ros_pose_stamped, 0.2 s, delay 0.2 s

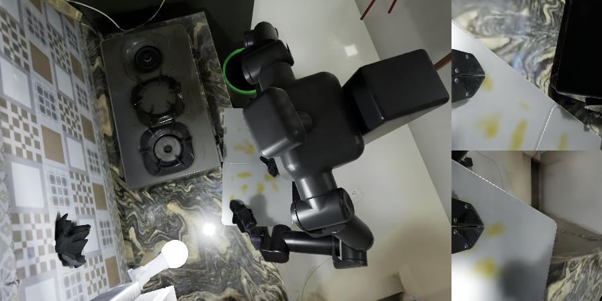R -15 45 45, 0 73 -68, 100 0 0, 0. L 205 119 23, 18 -66 -73, -97 -24 -2, 0. Camera 256 168 1394, -7 -21 -97, -96 30 0
right_pose: {position: {x: -0.0148, y: 0.0447, z: 0.0449}, orientation: {x: -0.649, y: -0.648, z: -0.280, w: 0.282}}
right_gripper: {position: 0.0000}
left_pose: {position: {x: 0.2052, y: 0.1189, z: 0.0228}, orientation: {x: 0.730, y: -0.575, z: 0.297, w: 0.220}}
left_gripper: {position: 0.0000}

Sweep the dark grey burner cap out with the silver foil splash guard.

right_pose: {position: {x: -0.0149, y: 0.0447, z: 0.0449}, orientation: {x: -0.649, y: -0.648, z: -0.281, w: 0.282}}
left_pose: {position: {x: 0.1881, y: 0.0940, z: 0.0157}, orientation: {x: 0.728, y: -0.573, z: 0.296, w: 0.232}}
